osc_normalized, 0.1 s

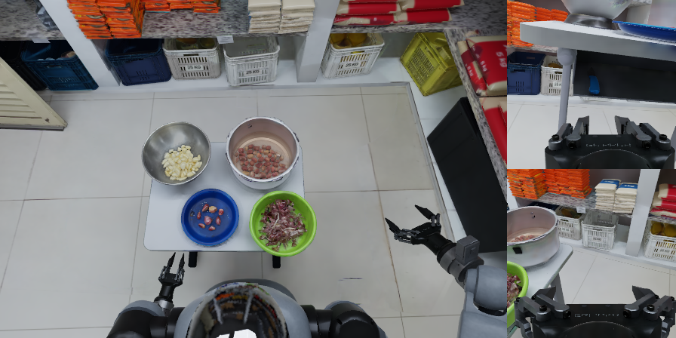R 301 -471 410, 77 30 -57, 36 -93 0, 102. L 239 268 17, 95 -19 -26, -15 -98 15, 36. Camera 57 -15 1344, 38 -2 -92, -2 -100 1

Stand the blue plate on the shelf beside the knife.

[0.000, 0.000, 0.000, 0.000, 0.000, 0.000, -1.00, -0.039, -0.002, 0.004, -0.029, 0.013, 0.013, 0.30]
